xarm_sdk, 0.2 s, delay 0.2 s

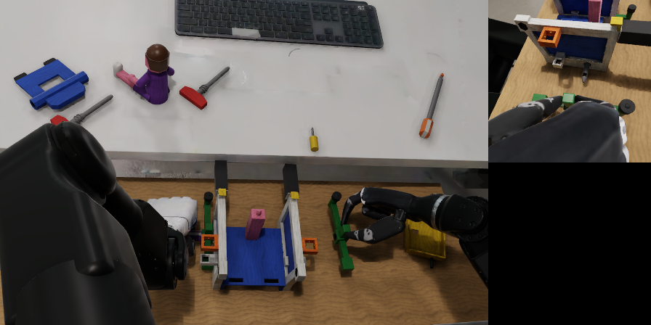R 429 -96 -52, -27 69 -67, 96 26 -12, 13, tips -22 95 165, -22 132 173, -27 102 120, -46 104 116, -64 103 111. L 429 155 -103, 7 -31 -95, 100 7 5, 17, tips -5 95 163, -4 135 174, 7 99 121, 26 105 118, 44 109 116. Camera 8 192 713, 57 -13 -81, -2 -99 14
right.set_servo_cartesian([428.9, -95.8, -51.9, -170.1, -46.9, 98.2])
right.set_gripper_position(120)
right.move_thumb(-21.5, 94.7, 165.5)
right.move_index(-22.4, 132.4, 172.9)
right.move_middle(-27.0, 101.9, 120.4)
right.move_ring(-45.6, 104.1, 115.9)
right.move_little(-63.9, 102.5, 111.1)
left.set_servo_cartesian([429.3, 154.9, -103.2, 177.1, 18.1, 93.1])
left.set_gripper_position(151)
left.move_thumb(-5.3, 94.9, 163.1)
left.move_index(-4.4, 134.7, 173.5)
left.move_middle(6.6, 99.2, 121.5)
left.move_ring(25.7, 105.5, 118.1)
left.move_little(44.3, 108.6, 115.6)

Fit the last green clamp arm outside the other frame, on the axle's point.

right.set_servo_cartesian([435.1, -79.4, -65.3, -167.5, -46.8, 93.6])
right.set_gripper_position(0)
right.move_thumb(-21.5, 94.6, 165.5)
right.move_index(-22.4, 132.5, 172.9)
left.set_servo_cartesian([429.3, 154.9, -103.2, 177.1, 18.0, 93.1])
left.set_gripper_position(0)
left.move_thumb(-5.3, 94.3, 163.3)
left.move_index(-4.4, 134.3, 173.4)
left.move_little(44.3, 108.6, 115.7)
